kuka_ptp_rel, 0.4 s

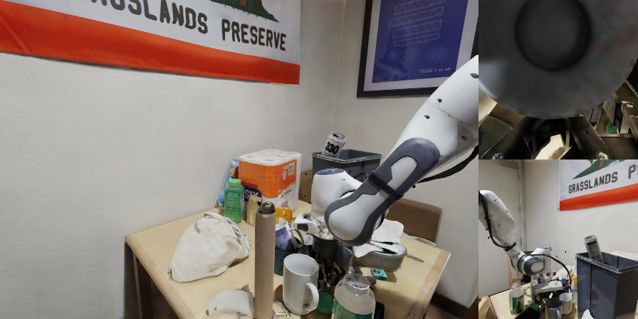R joints 12 28 -7 -120 1 147 -62, 573 42 16, -2 -6 -100, -92 40 -1, 36. Camera 278 613 511, 76 -62 -21, -63 -77 1

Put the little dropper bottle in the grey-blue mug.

PTP_REL {A1 -0.04, A2 0.15, A3 0.02, A4 0.25, A5 -0.36, A6 -0.10, A7 0.33}
GRIP(0.0)
